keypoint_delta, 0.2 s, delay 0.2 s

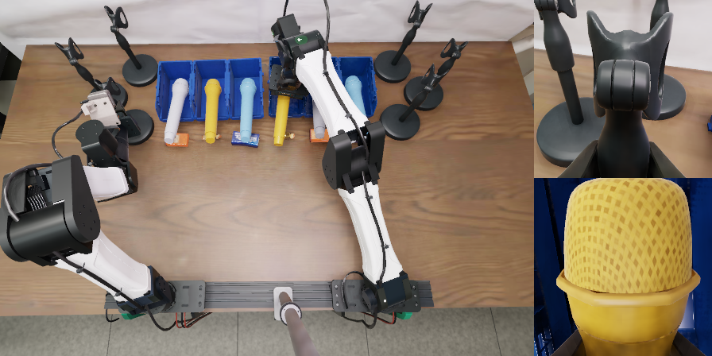R 42 722 478, -12 97 23, 98 15 -11, 36. L -398 666 403, -27 23 93, 96 1 28, 25. Camera 791, -1 95 30, 100 1 0

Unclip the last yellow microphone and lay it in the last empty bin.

R501517500536507489465496497 L501501495470500491518500504
